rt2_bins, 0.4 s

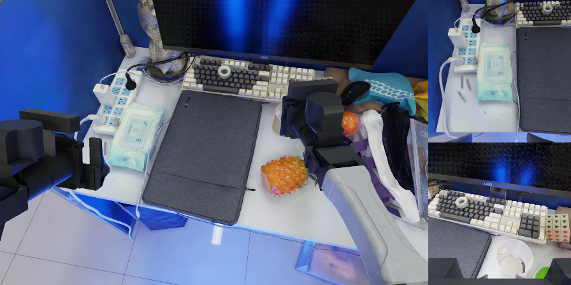R 584 -121 161, 85 25 -46, 29 -96 0, 36. L 334 304 220, 71 0 -71, 0 -100 1, 73. Camera 159 -20 763, 47 12 -88, 20 -98 -2

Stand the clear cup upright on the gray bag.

0 128 128 127 128 129 128 131 128 128 128 128 128 128 4
